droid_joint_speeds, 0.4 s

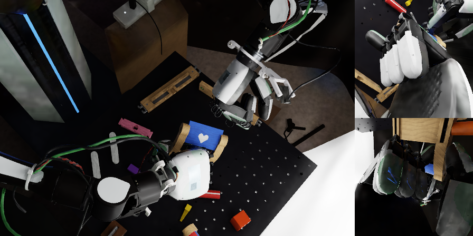R joints -11 -83 98 -111 39 79, 458 0 139, -65 66 -36, -75 -61 24, 14, tips 38 91 68, 39 52 72, 24 75 5, 40 72 -8, 55 70 -20. L joints 6 -69 99 122 -75 29, 546 158 155, 47 8 -88, -34 -90 -27, 24, tips 17 -98 81, 18 -47 82, 14 -73 18, 31 -73 7, 48 -74 -3. Camera 647 -201 913, -28 30 -91, 73 68 0

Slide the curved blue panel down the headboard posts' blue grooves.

[-0.33, -0.25, 0.25, 1.21, 0.25, -1.34, 1.00, 0.000, 0.000, 0.000, 0.000, 0.000, 0.000, 0.000, 0.000, 0.000, 0.000, 0.000, 0.000, 0.000, 0.000, 0.000, 0.04, -0.03, 0.18, -0.18, 0.16, -0.44, 0.69, 0.000, 0.000, 0.000, 0.000, 0.000, 0.000, 0.000, 0.000, 0.000, 0.000, 0.000, 0.000, 0.000, 0.000, 0.000]
